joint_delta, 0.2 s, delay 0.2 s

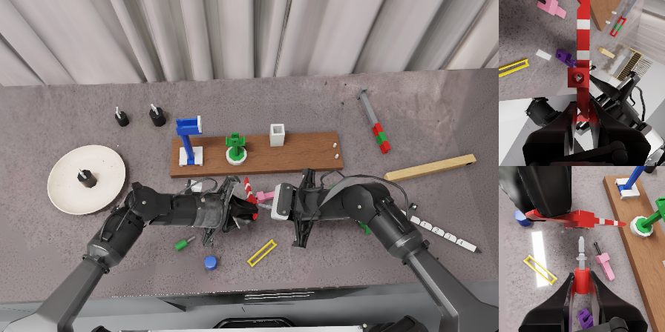R joints 28 77 -63 32 53 -70, 261 -64 129, 23 57 -79, 97 -19 15, 15. L joints -24 78 -61 -62 55 -34, 236 1 178, 11 -85 -52, 54 -38 75, 14. Camera 2 9 852, 45 -1 -89, -3 -100 0

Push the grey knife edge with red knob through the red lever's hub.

R532510472450510551485 L500500500500500500486
